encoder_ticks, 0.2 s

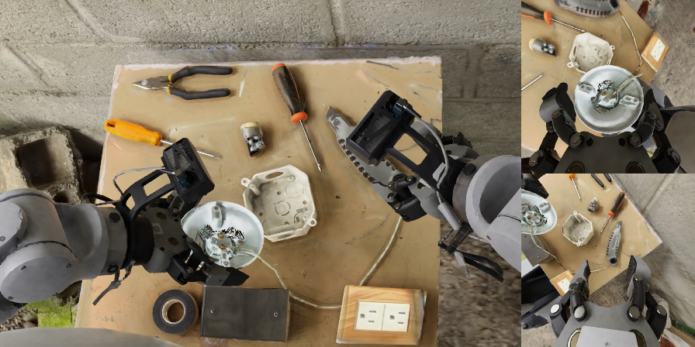R joints -55 -20 28 -114 -36 -8 26, 370 -163 143, 40 58 -71, 82 -57 0, 67. L joints 78 -49 -44 -111 47 -8 -42, 285 45 93, 23 -64 -74, -79 -56 25, 115. Camera 106 -192 956, 29 22 -93, 9 -98 -20
1427,1819,2369,746,1639,1955,2341,67,2932,1490,1550,780,2578,1952,1572,115

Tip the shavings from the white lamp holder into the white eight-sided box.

1427,1819,2369,746,1639,1955,2341,68,2924,1461,1559,768,2575,1997,1524,109
